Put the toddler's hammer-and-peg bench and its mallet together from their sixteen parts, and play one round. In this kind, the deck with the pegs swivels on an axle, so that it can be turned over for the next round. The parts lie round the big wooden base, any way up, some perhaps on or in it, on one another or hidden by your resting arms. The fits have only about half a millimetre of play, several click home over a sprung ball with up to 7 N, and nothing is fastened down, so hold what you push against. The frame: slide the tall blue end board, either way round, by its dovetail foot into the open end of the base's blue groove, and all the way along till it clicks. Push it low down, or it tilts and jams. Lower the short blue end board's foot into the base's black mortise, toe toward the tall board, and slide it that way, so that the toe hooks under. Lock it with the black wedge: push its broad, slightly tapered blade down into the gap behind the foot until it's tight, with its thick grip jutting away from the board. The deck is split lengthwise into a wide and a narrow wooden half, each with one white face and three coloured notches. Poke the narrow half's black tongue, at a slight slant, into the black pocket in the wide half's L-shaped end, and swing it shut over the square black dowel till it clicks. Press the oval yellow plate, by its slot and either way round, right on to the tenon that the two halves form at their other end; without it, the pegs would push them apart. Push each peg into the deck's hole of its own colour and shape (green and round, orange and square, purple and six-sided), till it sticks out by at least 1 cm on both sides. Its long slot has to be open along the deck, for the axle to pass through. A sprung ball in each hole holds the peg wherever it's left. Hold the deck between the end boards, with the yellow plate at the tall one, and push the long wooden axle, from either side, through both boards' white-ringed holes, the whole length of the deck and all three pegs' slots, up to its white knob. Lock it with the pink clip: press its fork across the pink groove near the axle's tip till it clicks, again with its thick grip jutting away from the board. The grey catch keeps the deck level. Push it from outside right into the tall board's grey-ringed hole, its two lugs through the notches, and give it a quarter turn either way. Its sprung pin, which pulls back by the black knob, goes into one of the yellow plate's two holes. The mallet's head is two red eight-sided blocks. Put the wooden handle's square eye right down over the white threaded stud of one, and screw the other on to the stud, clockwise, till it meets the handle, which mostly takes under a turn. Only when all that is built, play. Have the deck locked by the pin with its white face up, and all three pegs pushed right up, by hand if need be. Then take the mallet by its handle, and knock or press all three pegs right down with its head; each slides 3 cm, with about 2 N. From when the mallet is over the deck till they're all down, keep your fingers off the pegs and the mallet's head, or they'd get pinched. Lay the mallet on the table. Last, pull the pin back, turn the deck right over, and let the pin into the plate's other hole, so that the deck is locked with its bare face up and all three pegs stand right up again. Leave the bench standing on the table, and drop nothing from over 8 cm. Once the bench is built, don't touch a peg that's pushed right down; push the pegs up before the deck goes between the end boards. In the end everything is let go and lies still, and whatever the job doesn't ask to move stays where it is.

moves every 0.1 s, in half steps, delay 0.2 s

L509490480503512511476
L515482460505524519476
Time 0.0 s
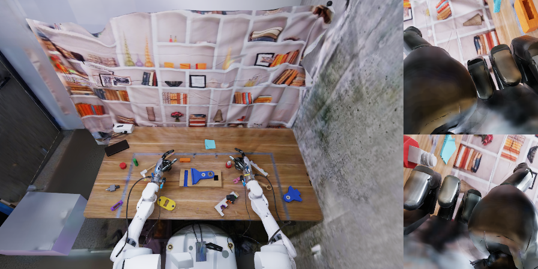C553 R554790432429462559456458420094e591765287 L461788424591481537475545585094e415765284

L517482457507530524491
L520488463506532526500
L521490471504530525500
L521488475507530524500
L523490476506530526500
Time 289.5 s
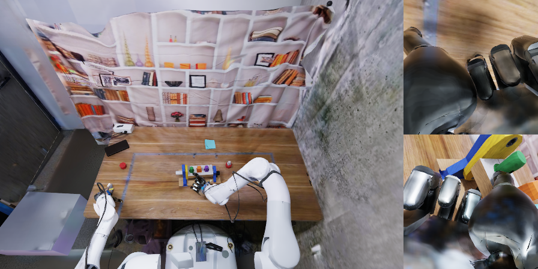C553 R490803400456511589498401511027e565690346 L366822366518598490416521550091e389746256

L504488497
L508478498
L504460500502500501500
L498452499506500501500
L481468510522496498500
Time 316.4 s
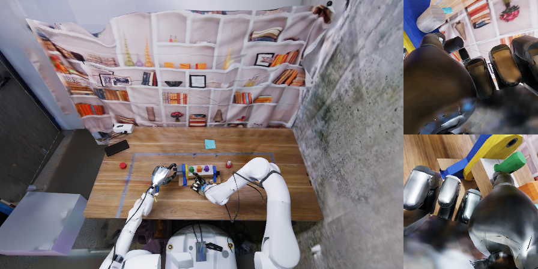C553 R490803400457510589498401511027e565690346 L461792403548562563495431572029e407764267

L499500502500500500494
hold
hold
hold
hold
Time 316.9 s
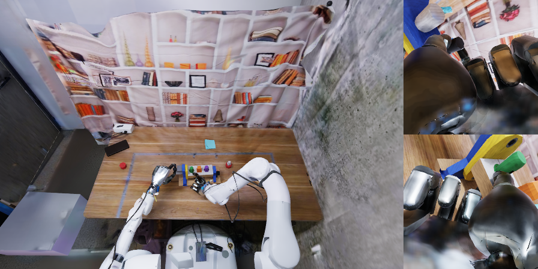C553 R490803400457511589498401511027e565690346 L462792404548561563494431572014e407763267

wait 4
L502502501
L504502500
L506502501
L506502501
L504502500
L504502500484500500500
L504502500469500499500
L504500497463502500500
L503500495463502500500
L503502495462500499500
L503502495462500499500
L502502497463502500500
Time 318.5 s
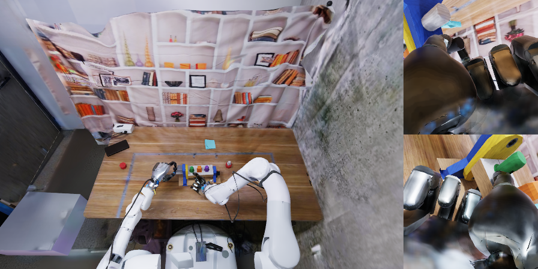C553 R490803400457510590498401511027e565690346 L462792404550576542493456589013e405762268

L504500497463502500500
L504502497462502499500
L504500497462502499500
L504500497463502500500
L504500497463502500500
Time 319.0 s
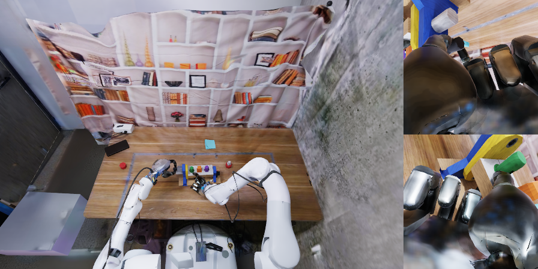C553 R490803400457510589498401511027e565690346 L462792404552584514492488599013e403760274

L505500498462502499500
L504500500462502499500
L504500500462502499500
L504500500462502499500
L506500501463502497500
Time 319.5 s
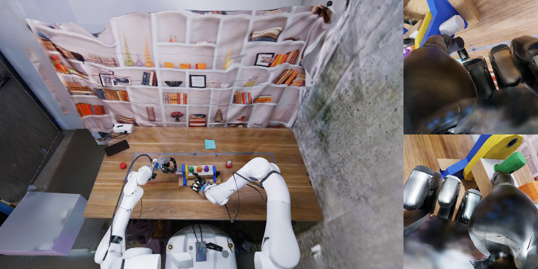C553 R490803400456510589498401511027e565690346 L462791404553583482493525597013e404755289

L506500501463500497500
L506500501462500499500
L506500501462502499500
L506500501463502497500
L506500501461500496500
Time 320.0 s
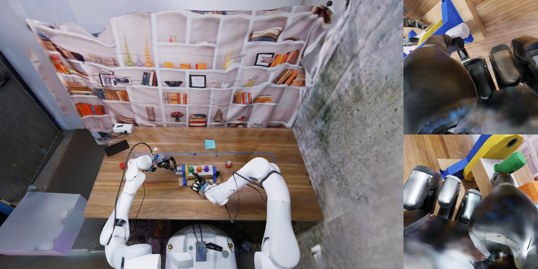C553 R490803400456511589498401511027e565690346 L461791404554573459494552585013e406749304

L506500501460500498500e514442574
L506500501460502498500e515434575
L504500500477502501500
L504500500493502501500
L505502498
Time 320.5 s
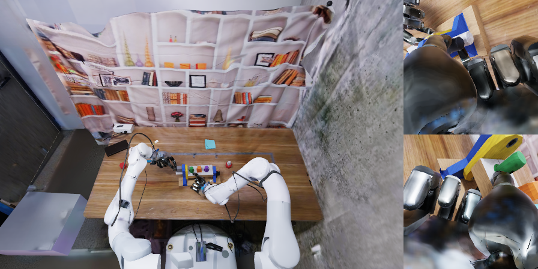C553 R490803400456511589498401511027e565690346 L462791404555556439495575565013e410739318

L505502498
L505502498
L505502498
L504502500
L504502500
L504502500500500500518
L505500498500500500518
L503500499500500500510
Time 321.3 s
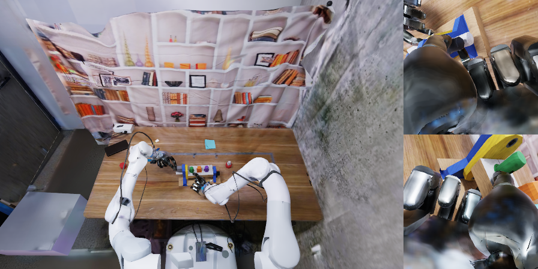C553 R490803400456511589498401511027e565690346 L462792404555556438496576565019e411738320

L499496502
L499496502
L501498503
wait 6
R502500501501500498515
R502500501501500498515
R502500501500500500514
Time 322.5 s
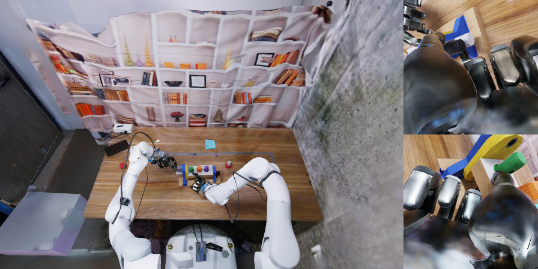C553 R490803400456511589498401511027e565690346 L462792404555556438496576565028e411738320

R505496507
R508494511
R506494510
R502496508
R502496505
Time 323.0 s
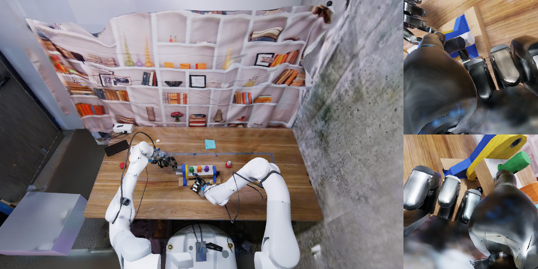C553 R490803399456511589498401511036e565690346 L463792404555556438496576565028e411738320

hold
hold
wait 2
R510498478 L490490510
R520496456 L479480521
R529494448 L476474530
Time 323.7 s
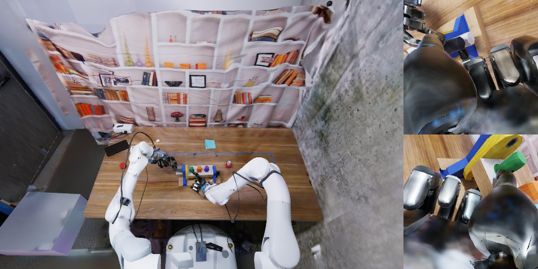C553 R491802399456510589498401510036e566689346 L462791404555556438496576565028e411737320

R530486450 L479474529e496454528
R533476457 L466480508505492491500e459478484
R536470460 L443492491512482486500
R508466465493506512540 L434504475511476481500
R477464467485512526540 L441504470510476478500
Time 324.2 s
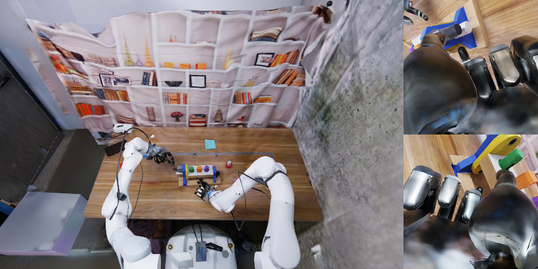C553 R498798387456510589498401511037e572687345 L454785408562555444497573568028e406733318

R450464470481514533537 L441502470512474479500
R445468472480514535519 L440502471512474479500e449518407
R442466477481516533509 L440504469509476480500e457514412
R445466479480516532500 L440506469511476481500
R445464483481516533500 L441504470512476479500
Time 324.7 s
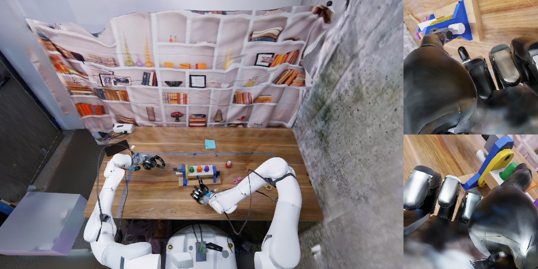C553 R490790381465514593524406523091e581689344 L440783402582545465496566575028e393739297

R451462489481518533500 L440504469512476479500
R457464492481520530500 L439504470510476478500
R459460495481520530500 L440502471510476478500
R462460502482522531500 L440502471510474478500
R468460508481522530500 L440502471510474478500
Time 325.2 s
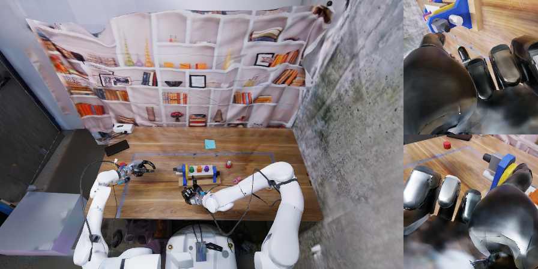C553 R480782379476522595551420531091e586696342 L427781397595530487493559580028e390744280

R475462511482522529500e510516494 L463506480505484487500
R481460517482524529500e510512494 L485508489502494497500
R488464521483524527500
R491466525483524527500
R498470529481526526500
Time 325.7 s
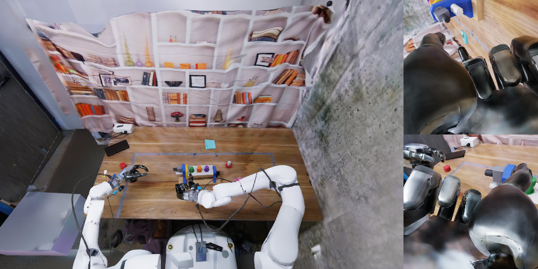C553 R475773381489533594575441530091e589701341 L420781393598521499489556582028e390747270

R502470529481526526500
R508472532482526524500
R511478534480526523500
R519482536480528523500
R524482539481528522500
